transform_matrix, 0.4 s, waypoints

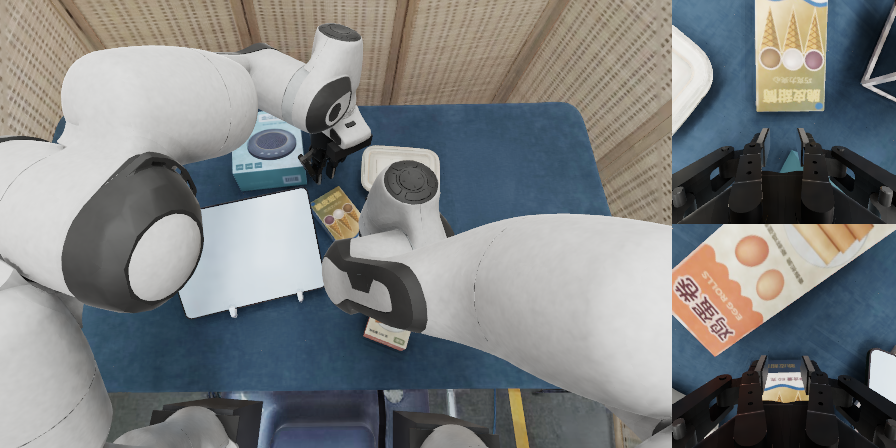R 393 -73 80, 6 8 -100, -62 78 3, 34. L 569 35 76, -22 9 -97, -61 76 21, 28. Camera 137 -19 826, 38 2 -92, 6 -100 0
right matrix: -0.783 -0.619 0.056 0.393 -0.614 0.785 0.081 -0.073 -0.094 0.030 -0.995 0.080; gripper: 0.034
left matrix: -0.758 -0.613 -0.222 0.569 -0.642 0.761 0.089 0.035 0.114 0.210 -0.971 0.076; gripper: 0.028

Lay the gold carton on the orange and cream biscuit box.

right matrix: -0.781 -0.622 0.053 0.395 -0.617 0.782 0.088 -0.071 -0.096 0.036 -0.995 0.077
left matrix: -0.762 -0.608 -0.224 0.568 -0.637 0.766 0.088 0.036 0.118 0.209 -0.971 0.076
